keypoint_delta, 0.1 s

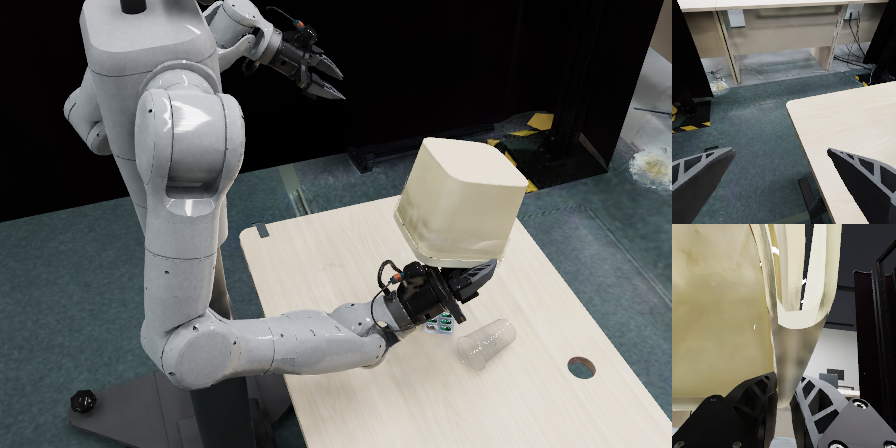R 251 843 817, 85 -46 25, 25 -7 -97, 9. L 3 829 1326, 83 56 3, 3 0 -100, 79. Camera 1083, 0 68 73, 100 0 0

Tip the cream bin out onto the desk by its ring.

R502488484506502488498498505
